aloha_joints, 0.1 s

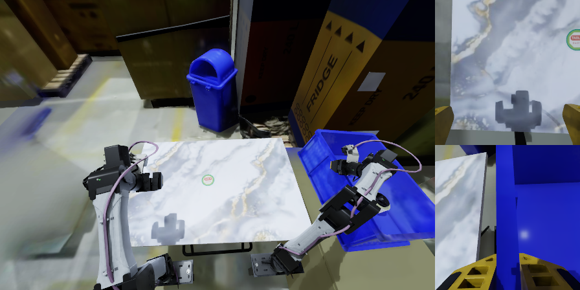R joints -56 122 115 -62 -40 -45, 357 -571 178, 68 13 -72, 1 -98 -17, 14. L joints 13 77 97 -84 5 11, 271 277 293, 43 1 -90, 1 -100 0, 94. Camera -47 16 889, 62 -4 -78, -7 -100 -1
[0.226, 1.349, 1.684, -1.466, 0.086, 0.189, 1.00, -0.973, 2.132, 2.001, -1.077, -0.692, -0.782, 0.15]

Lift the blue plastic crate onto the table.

[0.226, 1.349, 1.684, -1.466, 0.086, 0.189, 1.00, -0.986, 2.089, 2.023, -1.150, -0.750, -0.688, 0.00]
